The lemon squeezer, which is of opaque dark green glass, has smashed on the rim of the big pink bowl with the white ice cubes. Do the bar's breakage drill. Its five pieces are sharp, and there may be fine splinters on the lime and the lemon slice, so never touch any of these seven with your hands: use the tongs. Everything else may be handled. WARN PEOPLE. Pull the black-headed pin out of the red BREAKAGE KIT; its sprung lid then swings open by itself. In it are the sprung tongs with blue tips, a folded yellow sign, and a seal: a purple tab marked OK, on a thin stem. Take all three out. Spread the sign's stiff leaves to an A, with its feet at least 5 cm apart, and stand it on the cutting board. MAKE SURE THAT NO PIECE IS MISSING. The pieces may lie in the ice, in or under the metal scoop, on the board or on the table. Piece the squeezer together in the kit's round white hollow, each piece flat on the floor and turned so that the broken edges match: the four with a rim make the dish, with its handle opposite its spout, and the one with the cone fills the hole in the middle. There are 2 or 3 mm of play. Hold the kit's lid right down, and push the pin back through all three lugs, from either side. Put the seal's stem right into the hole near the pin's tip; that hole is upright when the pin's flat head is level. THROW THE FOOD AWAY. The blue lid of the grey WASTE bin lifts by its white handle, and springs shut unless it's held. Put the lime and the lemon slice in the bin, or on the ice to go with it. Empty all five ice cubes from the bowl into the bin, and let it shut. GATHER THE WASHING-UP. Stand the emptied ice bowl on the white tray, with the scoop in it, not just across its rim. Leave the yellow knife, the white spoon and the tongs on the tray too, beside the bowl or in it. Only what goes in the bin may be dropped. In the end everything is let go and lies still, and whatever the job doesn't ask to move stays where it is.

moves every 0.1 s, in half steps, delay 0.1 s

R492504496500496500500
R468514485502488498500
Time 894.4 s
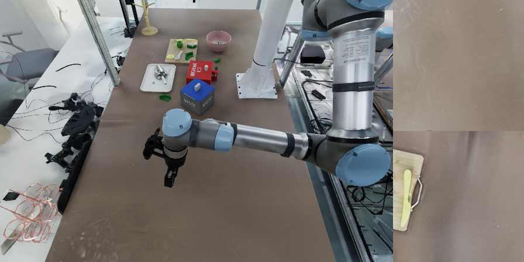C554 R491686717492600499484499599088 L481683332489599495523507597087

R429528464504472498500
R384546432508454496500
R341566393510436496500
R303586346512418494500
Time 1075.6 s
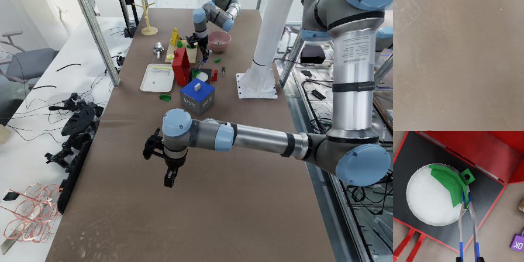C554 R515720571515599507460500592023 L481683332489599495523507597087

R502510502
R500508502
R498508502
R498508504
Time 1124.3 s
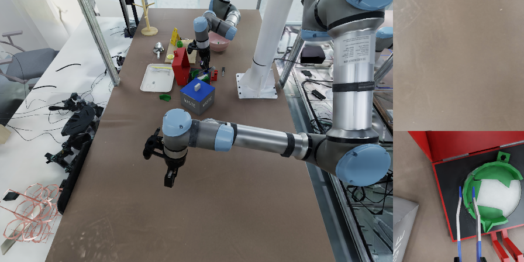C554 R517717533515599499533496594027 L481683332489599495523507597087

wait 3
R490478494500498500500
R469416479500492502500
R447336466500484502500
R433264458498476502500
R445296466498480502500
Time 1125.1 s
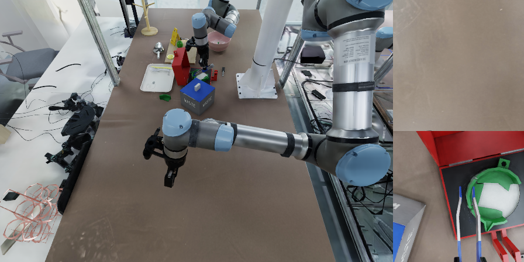C554 R514708531514599499531496595027 L481683332489599495523507597087

R451284473498478502500
R465320483498482502500
R478368491498488500500
R486414494498492500500
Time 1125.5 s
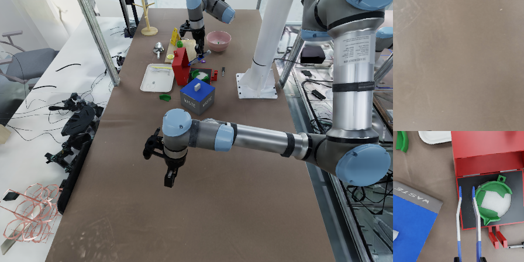C554 R507682527514599500522497597027 L481683332489599495523507597087

R494454498
R496478498
R498490500
R500496500
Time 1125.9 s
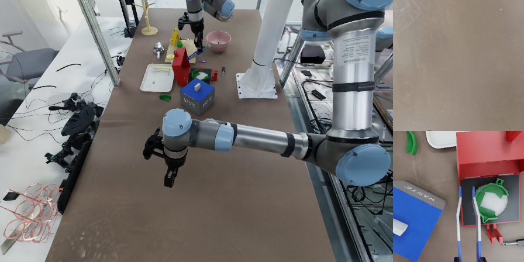C554 R506674526514599499520498598027 L481683332489599495523507597087

hold
R494506494500498500500
R477522481500492502500
R453548459500484502500
R426580438498476502500
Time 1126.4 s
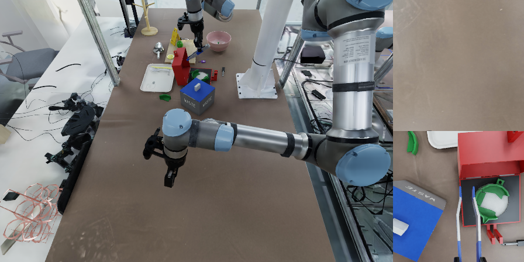C554 R505675526514599500518498598027 L481683332489599495523507597087

R402610423498466502500
R385636415498460502500
R375656418498454504500
R374666428498452504500
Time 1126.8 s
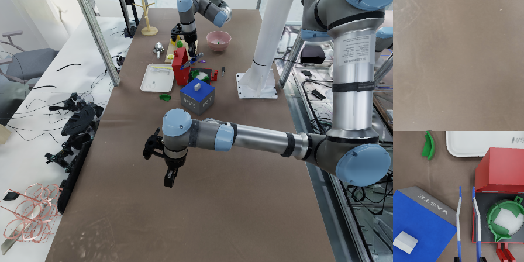C554 R494686517513599500506499600027 L481683332489599495523507597087

R380668442498452504500
R393658455498456502500
R413636469498462502500
R435604482498472502500
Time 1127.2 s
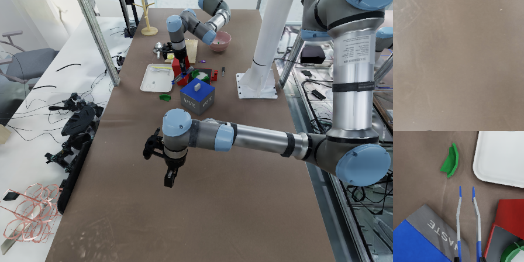C554 R480706509511599502487500599027 L481683332489599495523507597087

R460570489500482502500
R476542495500488500500
R488522498500494500500
R496512498
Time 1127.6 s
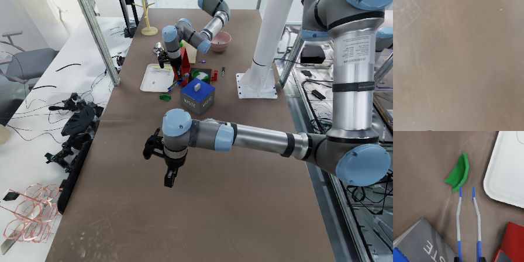C554 R474716508510599503477500597027 L481683332489599495523507597087

R498506498
hold
hold
hold
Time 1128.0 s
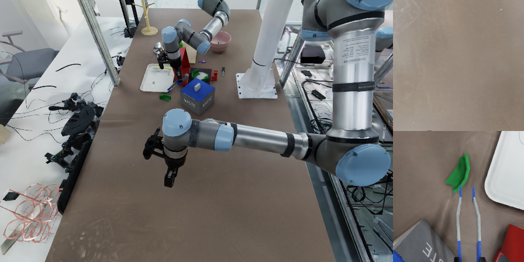C554 R473716508510599503476500597027 L481683332489599495523507597087

R490506498
R478510497
R468514495
R468512497
R466514497
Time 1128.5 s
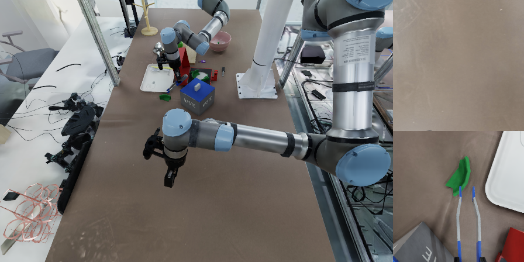C554 R471717507511599503476500597027 L481683332489599495523507597087

R466514497
R466514497
R466514497
R468514497
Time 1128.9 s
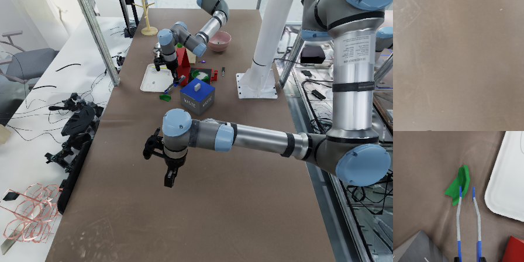C554 R467719507511599503476500597027 L481683332489599495523507597087

R470514497
R472512497
R478510497
R482512499
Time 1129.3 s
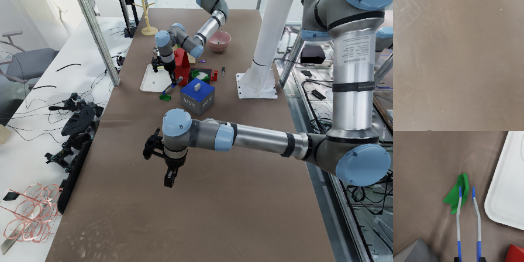C554 R464721506511599503476500597027 L481683332489599495523507597087

R486514498
R490516500
R492516500
R494514500
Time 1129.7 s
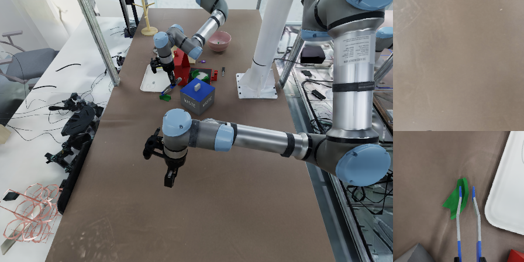C554 R462723506511599503476500597027 L481683332489599495523507597087

R494512500
R496512500
R498512500
R500512500
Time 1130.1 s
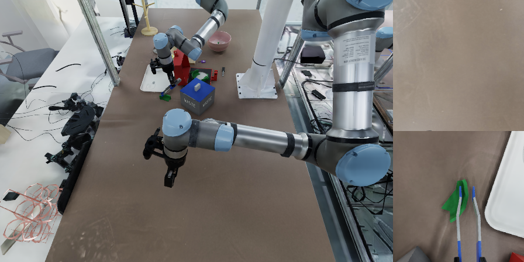C554 R461724506511599503476500597027 L481683332489599495523507597087

R500510500
R502510498
R502510498
R502510498
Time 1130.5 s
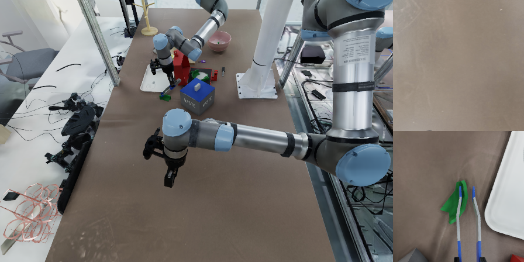C554 R461725506510599502476500597027 L481683332489599495523507597087

R504510498
R504510498
R504510498
R504510498
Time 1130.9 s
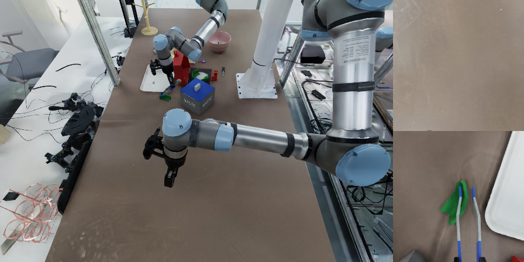C554 R461726506510599502476500597027 L481683332489599495523507597087

R504510498
R504510498
R504510498
R504508498
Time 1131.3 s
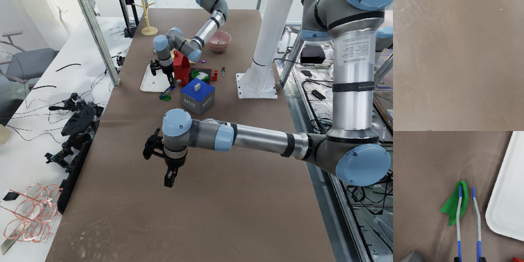C554 R461727506510599502476500597027 L481683332489599495523507597087

R504508498
R504506498
R504504498
R504504498
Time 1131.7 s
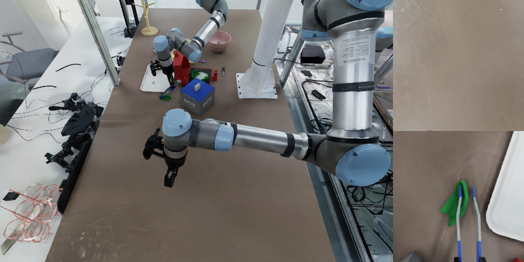C554 R461728506510599502476500597027 L481683332489599495523507597087

R504502498
R504502498
R504502498
R504502498
R504502498
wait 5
R498500502500500500473
R498500502500500500473
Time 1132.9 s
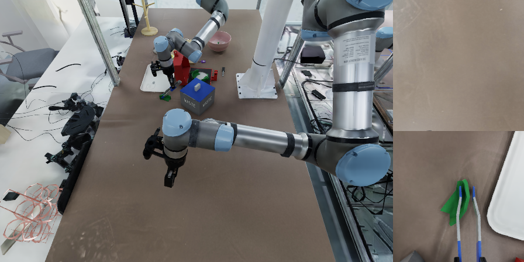C554 R461728506510599503476500597027 L481683332489599495523507597087

R498500502500500500473
hold
R498500500500500500478
R498500500500500500478
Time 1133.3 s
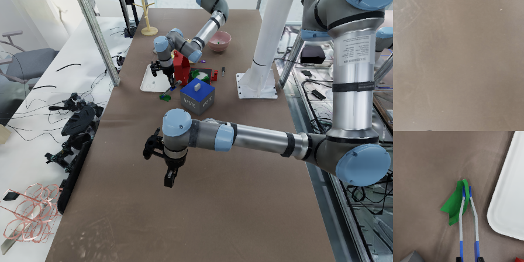C554 R461728506510599503476500597023 L481683332489599495523507597087

R498500500500500500478
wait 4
R500486500
R500476502
R500464502
R500458502
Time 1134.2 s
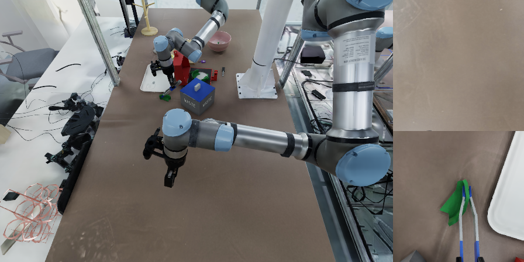C554 R461727505510599502476500597023 L481683332489599495523507597087

R500458506
R500464506
R500466506
R500468506
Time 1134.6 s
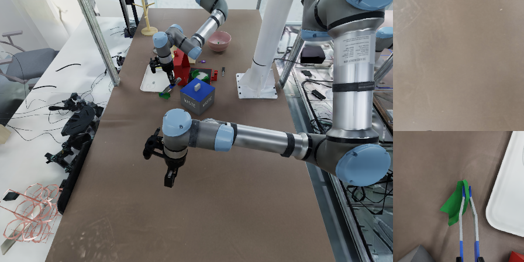C554 R461721505510599502476500597023 L481683332489599495523507597087

R502478506
R502486506
R502494506
R500500506
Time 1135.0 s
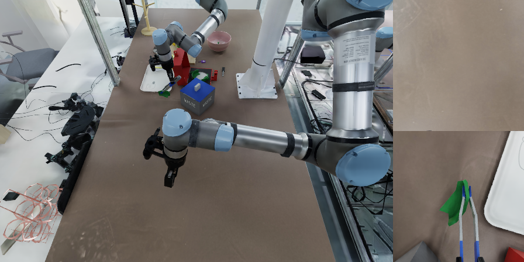C554 R461718505510599502476500597023 L481683332489599495523507597087

R500502506
R500504506
R500504504
R500504504
R500504504
R500504504
R500504504
R500502504
hold
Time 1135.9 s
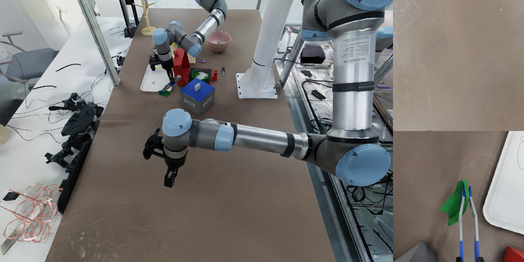C554 R461718506510599502476500597023 L481683332489599495523507597087

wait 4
R502496500
R508484500500502500490
R516466502500506500490
R528444505500510500490
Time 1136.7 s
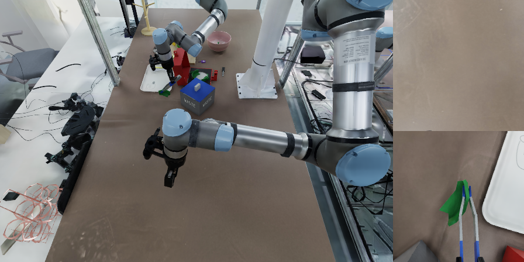C554 R462717506510599503476500597023 L481683332489599495523507597087

R542420511500514502490
R559398520502518502490
R575378534502522502490
R589360547502524502490
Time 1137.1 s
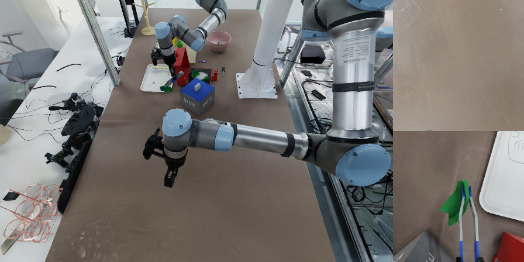C554 R466708507510599502481500598023 L481683332489599495523507597087

R604348565502526500490
R617342582502528500490
R627340598502528500490
R636344614500528500490
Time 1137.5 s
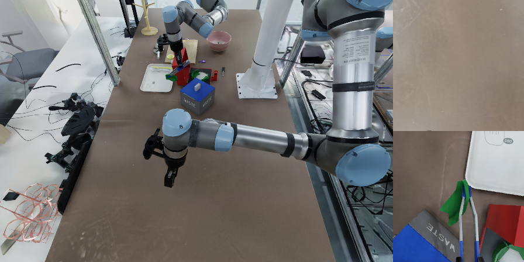C554 R478691514510599502492499600023 L481683332489599495523507597087

R640352626500528502490
R640362634500526502490
R636376636502524502490
R626392632502522500490
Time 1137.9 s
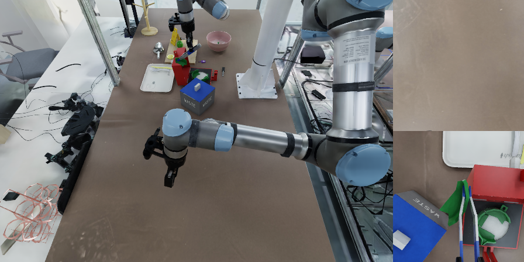C554 R494672528510600501503499600023 L481683332489599495523507597087

R612410623502520500490
R591430603500516500490
R568450578500512500490
R544470551500508500490
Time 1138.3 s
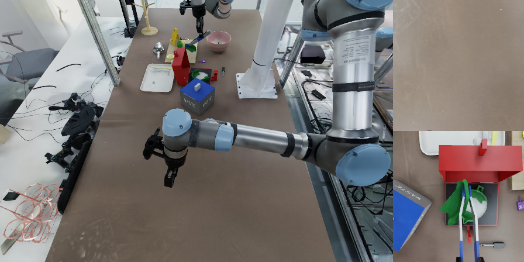C554 R508661543510600501512498599023 L481683332489599495523507597087

R525482529
R512492516
R506496506
hold
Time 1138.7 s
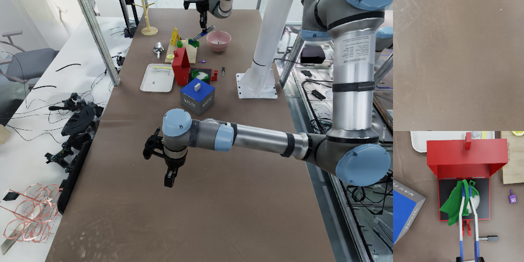C554 R512658547510600501514498599023 L481683332489599495523507597087

hold
R502514500
R504554504500502500490
R512612510500506500490
R525674517500510500490
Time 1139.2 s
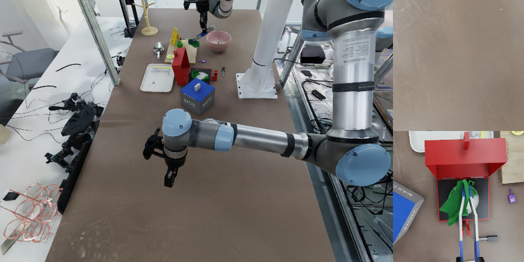C554 R512660548510600501515498599023 L481683332489599495523507597087

R543726529502512500490
R561762544502514500490
R555710538502512500490
R568710550500512500490
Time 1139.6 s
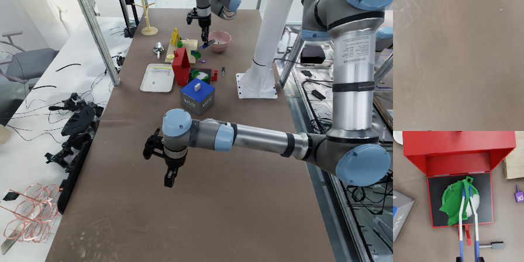C554 R516684551510600501520497598023 L481683332489599495523507597087

R576696558500512500490
R578682562498512500490
R568648554498510500490
R549602539498508500490
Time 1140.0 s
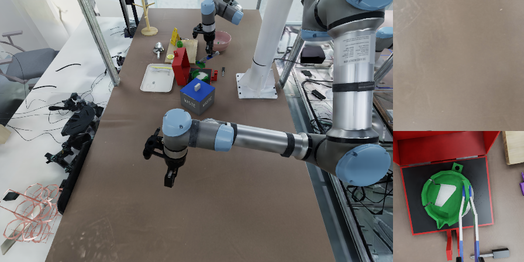C554 R524708558510600500525497597023 L481683332489599495523507597087

R533562523
R518534511
R510518506
R506508502
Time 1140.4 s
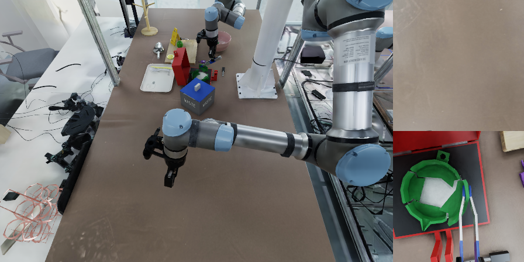C554 R529717561510600499527498596023 L481683332489599495523507597087

R504506500
R502504498
R502502498
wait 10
R500506500
R500510500
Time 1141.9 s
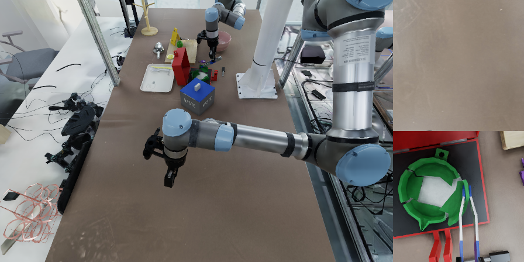C554 R529718562510600499527498596023 L481683332489599495523507597087

R500516500
R500516500
R502518502
R502516502
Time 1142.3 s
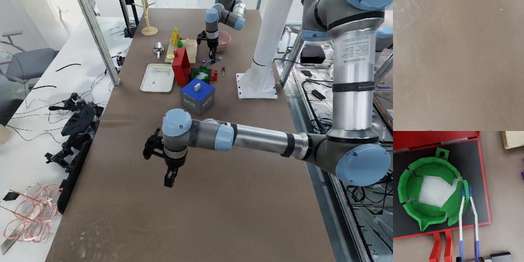C554 R529719561510600499527498596023 L481683332489599495523507597087

R502516502
R500514502
R500514502
R500512502
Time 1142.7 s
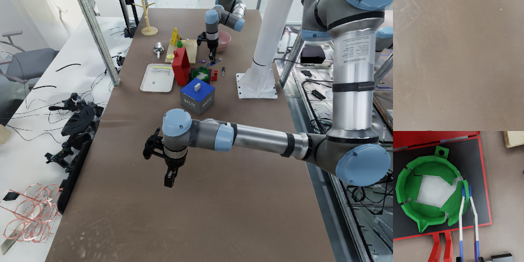C554 R529721561510600499527498596023 L481683332489599495523507597087

R500510500
R498510498
R498508498
R498508496
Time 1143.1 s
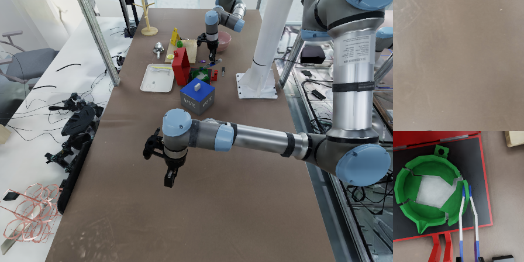C554 R529722561510600499527498596023 L481683332489599495523507597087

R498506496
R498504494
R496502494
R496502494
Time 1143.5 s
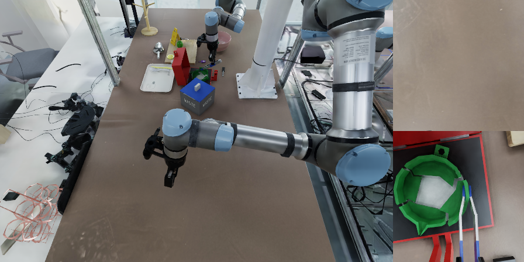C554 R529723561510600499527498596023 L481683332489599495523507597087

R496500492
R494500492
R494500492
R494500494
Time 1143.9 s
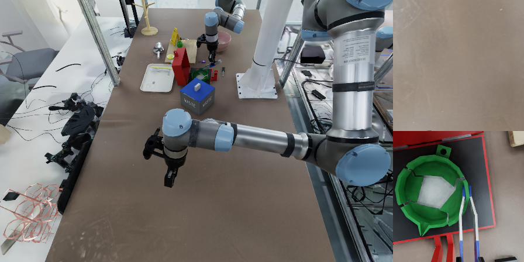C554 R529724560510600499527498596023 L481683332489599495523507597087

R496500496
R496498498
R496498498
hold
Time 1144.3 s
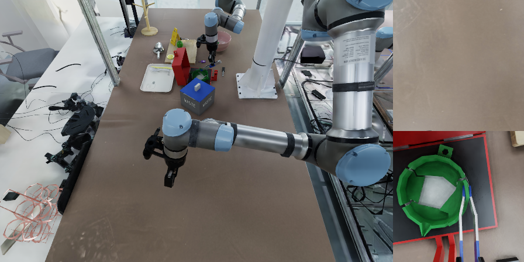C554 R528724559510600499527498596023 L481683332489599495523507597087

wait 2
R498500500502500502490
hold
R500502500
R502504500502500504490
R504506500
R504506500502500504490
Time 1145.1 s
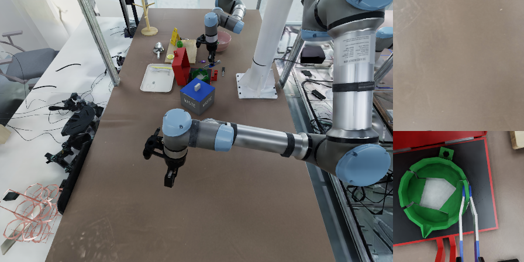C554 R528724559509600500527498596023 L481683332489599495523507597087

R504506500
R504508500
R504508500
R504508502
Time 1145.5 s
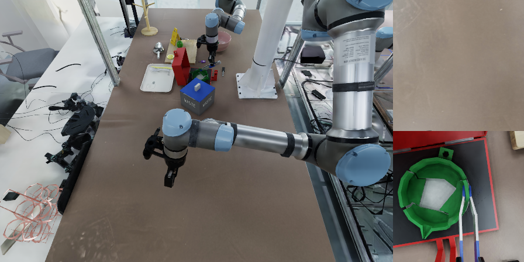C554 R528724559507600500527498596023 L481683332489599495523507597087

R504510504
R504510504
R504510504
R504510504
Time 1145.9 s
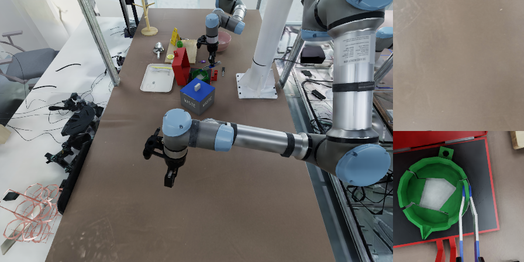C554 R528725559507600500527498596023 L481683332489599495523507597087

R504510506
R504508506
R504506504
R504504504
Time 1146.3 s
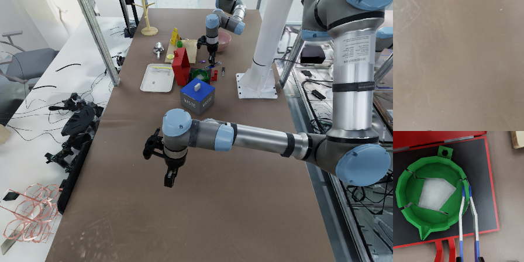C554 R528726559507600500527498596023 L481683332489599495523507597087

R504504502
R504504502
R504504502
R504504502
R504502502
R504502502
R502502502
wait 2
R502502502502500500514
R502500502502500500506
R502500502502500500506
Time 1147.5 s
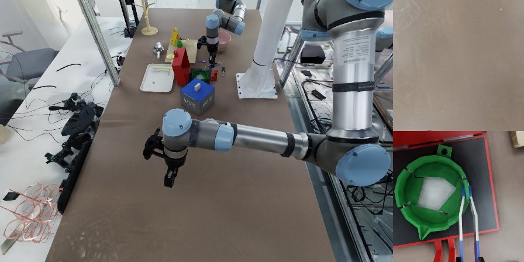C554 R529726560507600501527498596023 L481683332489599495523507597087

R500500502500500500506
hold
hold
hold
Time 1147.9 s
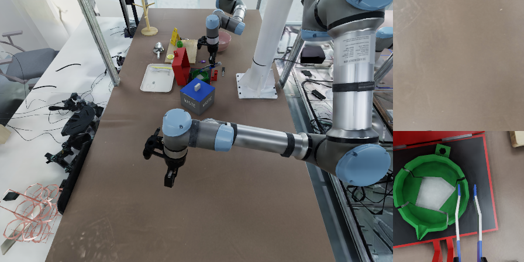C554 R529727560507600501527497596029 L481683332489599495523507597087

hold
hold
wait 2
R500486500
R500474500
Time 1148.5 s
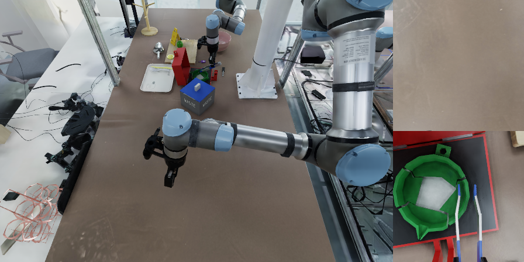C554 R529726560507600501527497596029 L481683332489599495523507597087

R500466500
R500460500
R500456498
R500462498
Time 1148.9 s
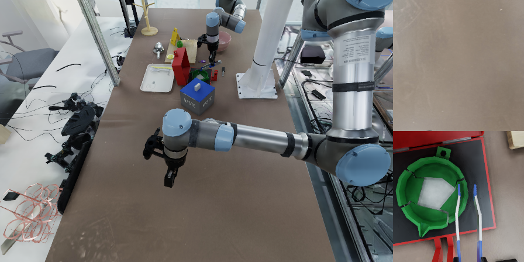C554 R529723560507600501527497596029 L481683332489599495523507597087

R500472498
R500482498
R500490498
R502494498
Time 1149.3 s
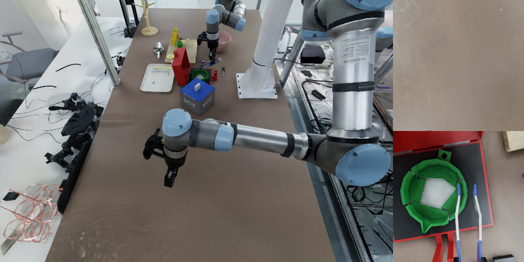C554 R529719560507600501527497596029 L481683332489599495523507597087

hold
hold
hold
hold
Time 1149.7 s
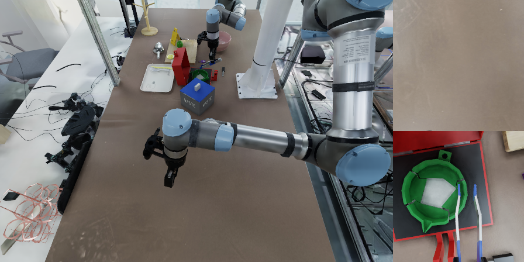C554 R529719560507600501527497596029 L481683332489599495523507597087

hold
R510500514504500504500
R529488545508496514500
R546472575515494524500
R547466585515494528500
R536470569511494522500
R523480547508496516500
